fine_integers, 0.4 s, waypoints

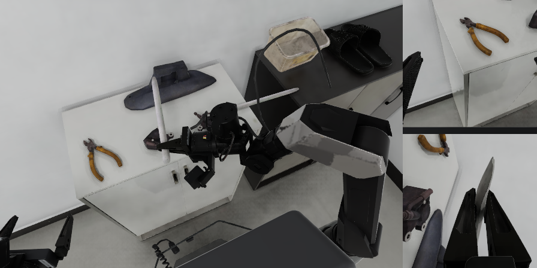R 360 9 141, 45 86 -24, 7 23 97, 9. L 293 286 162, 90 -35 -26, -37 -93 0, 106. Camera 66 38 670, 47 -21 -86, -42 -91 0
35950,909,14126,4867,21962,17028,949,29299,28648,16161,22835,-4360,17604,10560

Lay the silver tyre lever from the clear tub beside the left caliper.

34268,6963,12398,3056,22663,17840,0,29305,28653,16161,22838,-4353,17596,10600
